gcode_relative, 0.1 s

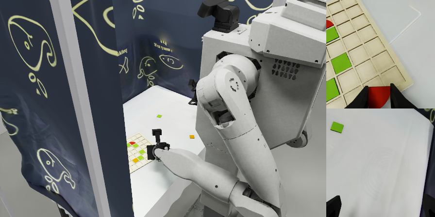R 359 -268 134, 77 -2 -64, 31 -86 40, 89. L 314 143 42, 56 -48 -68, -69 -73 -6, 24. Camera -275 892 949, 48 -67 -56, -81 -59 0

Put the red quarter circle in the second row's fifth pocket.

T2 G91 G1 X10.4 Y2.1 Z-0.4 A-1.3 B-0.7 C5.0 S14.1
